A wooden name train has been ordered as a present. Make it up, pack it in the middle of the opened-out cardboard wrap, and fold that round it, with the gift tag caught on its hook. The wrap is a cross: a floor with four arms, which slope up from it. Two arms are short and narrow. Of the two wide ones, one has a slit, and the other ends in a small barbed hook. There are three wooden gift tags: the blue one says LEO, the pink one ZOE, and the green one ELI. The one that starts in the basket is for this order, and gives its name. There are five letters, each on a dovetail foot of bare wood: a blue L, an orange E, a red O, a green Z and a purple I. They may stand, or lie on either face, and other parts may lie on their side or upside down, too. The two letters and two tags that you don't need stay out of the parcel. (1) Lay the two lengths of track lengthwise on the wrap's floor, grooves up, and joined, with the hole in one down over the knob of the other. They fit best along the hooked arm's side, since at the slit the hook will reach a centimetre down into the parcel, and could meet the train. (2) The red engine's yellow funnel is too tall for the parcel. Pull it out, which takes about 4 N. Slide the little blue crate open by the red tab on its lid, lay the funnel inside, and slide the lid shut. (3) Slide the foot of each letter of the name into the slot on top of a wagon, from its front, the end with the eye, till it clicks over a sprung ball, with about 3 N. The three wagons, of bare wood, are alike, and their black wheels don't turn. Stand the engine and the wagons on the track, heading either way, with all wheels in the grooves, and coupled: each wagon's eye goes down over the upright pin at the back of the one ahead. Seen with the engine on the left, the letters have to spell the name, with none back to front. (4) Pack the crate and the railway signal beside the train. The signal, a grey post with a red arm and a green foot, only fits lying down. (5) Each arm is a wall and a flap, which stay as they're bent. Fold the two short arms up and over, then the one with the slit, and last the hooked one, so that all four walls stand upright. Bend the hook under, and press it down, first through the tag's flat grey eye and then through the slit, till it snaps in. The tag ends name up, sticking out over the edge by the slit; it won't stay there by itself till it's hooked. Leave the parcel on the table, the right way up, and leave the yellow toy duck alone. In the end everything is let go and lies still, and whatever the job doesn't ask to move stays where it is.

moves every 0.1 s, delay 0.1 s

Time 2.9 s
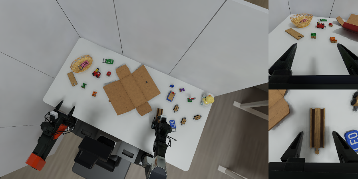C578 R548766253512576564598500482066 L388753280541514590591492459092

hold
hold
R502509503
R503518507
R503525506498501501500
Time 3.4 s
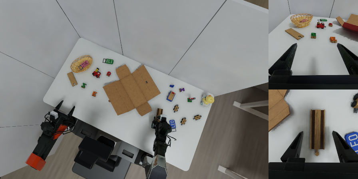C578 R548767255512575566598500482066 L388753280541514590591492459092

R502526504496501501500
R501520503497501501500
R500515502
R499509500498500500485
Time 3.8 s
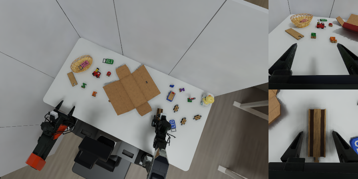C578 R549774257512575564598500482066 L388753280541514590591492459092

R499505499499500500485
R499503499499500501491
R499503499
R499502499
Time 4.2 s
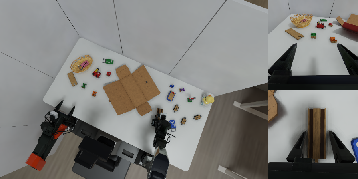C578 R549775257513576564598499481051 L388753280541514590591492459092

R499503499
R499503499
R499502499499500500479
R499502499500500500479
R498502499500500501489
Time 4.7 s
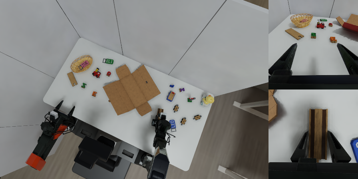C578 R549775258513576564598499481042 L388753280541514590591492459092

R498502499499500501489
R499502499499499500489
R499502499
R499501499
R499501499
R499501499
R499501499
R499501499
R499501499
R499501499
R499488497
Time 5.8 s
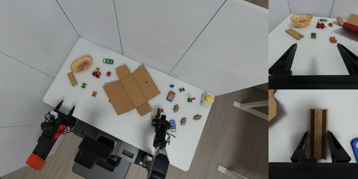C578 R549775258513576564598499481041 L388753280541514590591492459092

R500474495
R491459507504497499490
R482446524509494497490
R469448544511489496490
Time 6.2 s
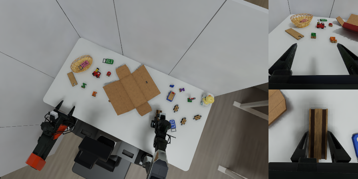C578 R545770256508580560599501485041 L388753280541514590591492459092

R459458553510486497490
R453471556508484498490
R451481556506484498490
R450490556504484499490
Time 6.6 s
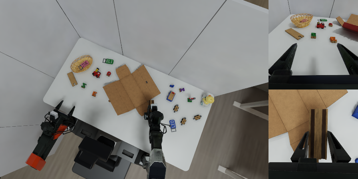C578 R527755276495573568600500507041 L388753280541514590591492459092

R448496557503484500490
R449506557501484500490
R450513556500484499490
R452523555499485499490
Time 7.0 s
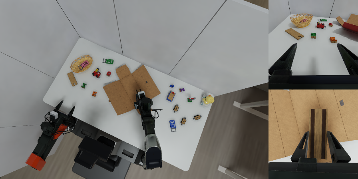C578 R510754293482572567596500527041 L388753280541514590591492459092

R453529554499486499490
R460533547498488499490
R465535542497490499490
R477528530498493499490
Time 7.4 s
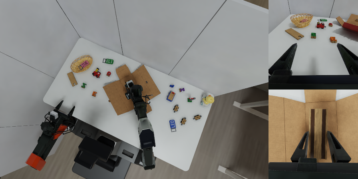C578 R493762310470574560589501545041 L388753280541514590591492459092

R484521521499496499490
R494511512
R498498510504500500490
R501492508505501500490
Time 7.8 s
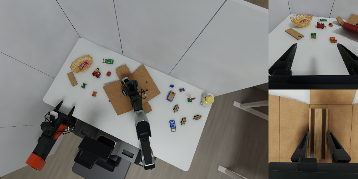C578 R487772315467578553586503550041 L388753280541514590591492459092

R502489507505501500490
R502488507505501500490
R502488508505501500490
R502490505503501500490
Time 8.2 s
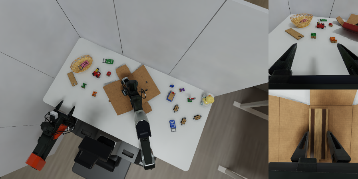C578 R486772315467577554586502550041 L388753280541514590591492459092

R502494503
R502495503
R501498502
hold
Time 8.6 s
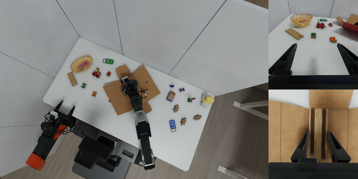C578 R486770317467576556587501550041 L388753280541514590591492459092

hold
hold
R503507498499501501490
R506513497497502502490
R506515497497502502490
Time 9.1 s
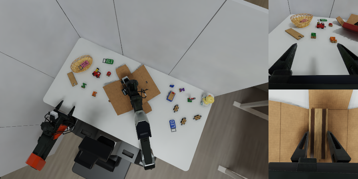C578 R487771316467576556587501550041 L388753280541514590591492459092

R504512499
R501509499
R500507499
R500504500500500500514
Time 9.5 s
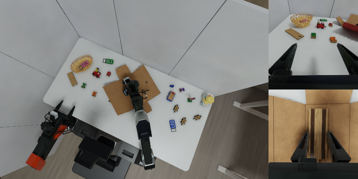C578 R488774316467576556588503548041 L388753280541514590591492459092

R500503499500500500510
R500503499499500500506
R500502499
hold
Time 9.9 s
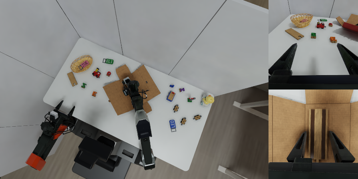C578 R488774316467576556588502548051 L388753280541514590591492459092

hold
hold
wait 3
R503488496 L499490507484496501474
R506475492501500500500 L498481513469492502474
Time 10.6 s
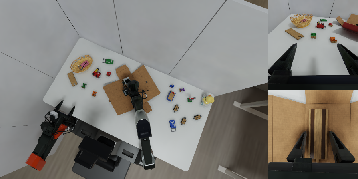C578 R488774316467577555588503548051 L388753280541517590591490460086

R522460486502504500500 L499475525463488503486
R536447482504508499500 L500478533463486503500
R546447481505511499500 L501489541463485503500
R547452483507512499500 L502498546463484502500
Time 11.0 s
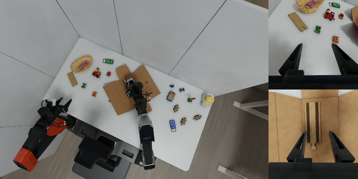C578 R497765310471578556590502543051 L387745289526559576596478484066

R536465486506509499500 L500511550462483502500
R524474489505506500500 L499517553463483502500
R511484495503503500500 L496529552465482503500
R505491498 L494537551466482503500
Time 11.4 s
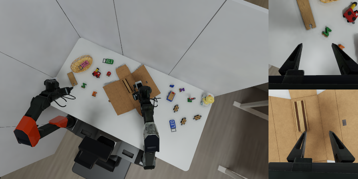C578 R509754305478575562594500533051 L387749307510590542596481519066

R501495500 L492540541470484503500
R501497500 L492540534475486503500
R501497500 L494529520483490502500
R500497500 L495519512490494501500
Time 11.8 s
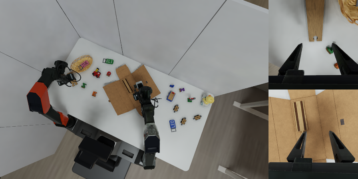C578 R509754305478575563594500533051 L384764322501600505590497543066

L497508505496497500500
L499503502
hold
hold
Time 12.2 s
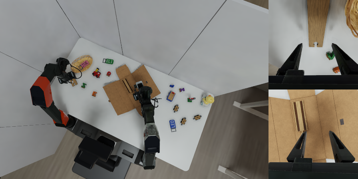C578 R510753305479575563595499533051 L383768324500600500588500547066

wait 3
L501508497500502500500
L502516494500504500500
L502520494499503500500
L502519496
L501515498
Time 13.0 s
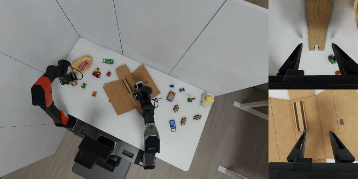C578 R510753305479575563595499533051 L383773323500600500589500545066

L501511498
L501506499499501500484
L501503499499501500484
L501501500500501500492
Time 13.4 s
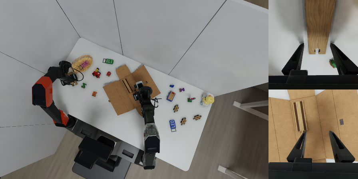C578 R510753305479575563595499533051 L383776322500600500589500545055

hold
hold
hold
L501501500500501500479
L501501500500501500479
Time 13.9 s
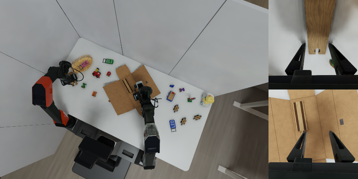C578 R510753305479575563595499533051 L383776322500600500590500545047

L501500500500500500488
L501500500500500500489
L501501500500500500489
L500501500500500500489
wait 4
R499490498499508513507 L500487500
R497480495497516527507 L500473501
R498473493496518531500 L504460488503504499490
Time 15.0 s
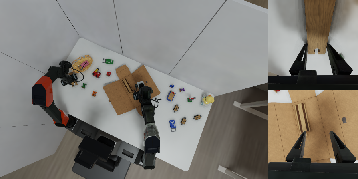C578 R508752304474573563596513524055 L384774322500600498590501544041

R500470493496518531500 L508454475507507498490
R499469492495517530500 L522464475514518494490
R498469491493517531500 L533479481519528491490
R498468491492515531500 L541490494521531491490
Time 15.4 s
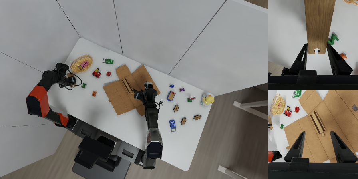C578 R506741302459564565582557495057 L390761315507599511596490525041

R498468491491514531500 L543495504522531492490
R499467492490513531500 L547495511522532492490
R498466493490512530500 L548494512522531492490
R499470494491510526500 L550490513523530492490
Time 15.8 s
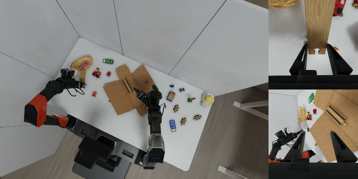C578 R504730298445553565544584468057 L409759318529590532594478474041

R499473494492507522500 L552489511524530493490
R499480496494504515500 L553486508525530493490
R500486497496503509500 L553485505525529493490
R500493498498501504500 L553483502526528494490
